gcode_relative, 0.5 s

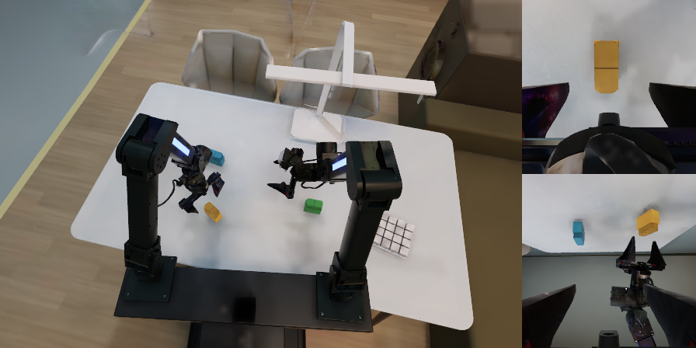R 337 -58 205, 16 87 -47, -98 19 0, 84. L 268 168 81, -13 -14 -98, -78 62 1, 84. Camera -169 -37 1061, 50 2 -86, 9 -100 2

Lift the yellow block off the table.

T2 G91 G1 X-1.0 Y-3.1 Z-47.8
